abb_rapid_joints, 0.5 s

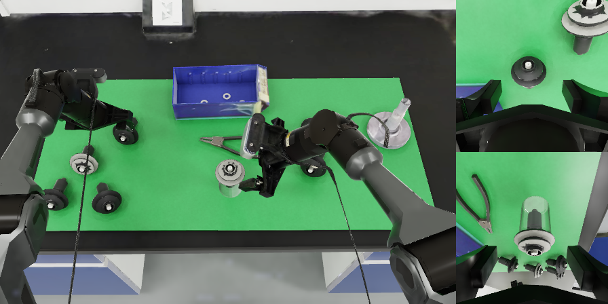R joints 20 110 -84 41 54 -80, 380 -41 127, 14 59 -79, -98 19 -2, 81. L joints 2 124 -105 -11 62 11, 494 274 103, 27 -16 -95, 11 98 -13, 81. Camera -2 -5 849, 50 1 -87, 0 -100 -1
T_ROB_R: MoveAbsJ [20.1,110.2,-83.6,40.7,54.1,-79.7], vmax, fine, tool0;
T_ROB_R: g_MoveTo 80.8;
T_ROB_L: MoveAbsJ [1.7,123.9,-105.0,-10.9,61.7,10.5], vmax, fine, tool0;
T_ROB_L: g_MoveTo 81.0;

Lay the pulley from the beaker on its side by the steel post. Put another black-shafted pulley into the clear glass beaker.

T_ROB_R: MoveAbsJ [20.1,110.4,-83.9,43.5,54.2,-79.9], vmax, fine, tool0;
T_ROB_R: g_MoveTo 81.6;
T_ROB_L: MoveAbsJ [2.1,124.0,-105.3,-9.9,59.5,11.1], vmax, fine, tool0;
T_ROB_L: g_MoveTo 81.5;
